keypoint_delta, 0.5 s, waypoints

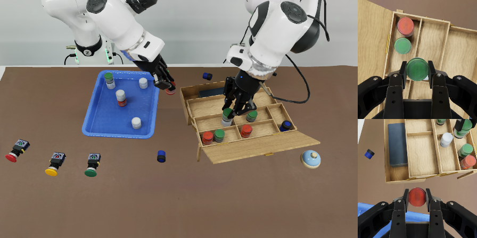R -19 668 619, 50 86 4, 12 -2 -99, 33. L 166 690 524, -30 95 -13, -38 1 93, 33. Camera 873, 1 81 58, 100 -1 0

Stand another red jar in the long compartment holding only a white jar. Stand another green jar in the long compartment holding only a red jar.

R607530415504499483495501508 L611510486500499487490499511
